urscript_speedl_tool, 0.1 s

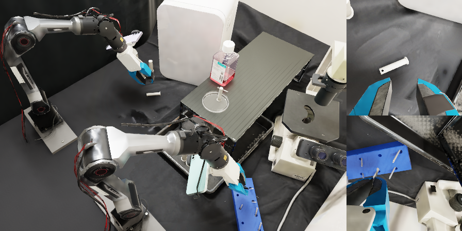R 223 807 342, 49 87 2, 19 -13 97, 2. L -108 810 824, 45 89 5, 88 -43 -22, 32. Camera 904, 0 79 62, 100 0 0

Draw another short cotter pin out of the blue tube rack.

speedl(in_tool([0.000, 0.000, 0.000, 0.00, 0.00, 0.00]), a=5) # right
rq_move(255) # right
speedl(in_tool([0.002, -0.011, 0.003, -0.01, -0.01, -0.66]), a=5) # left
rq_move(196) # left
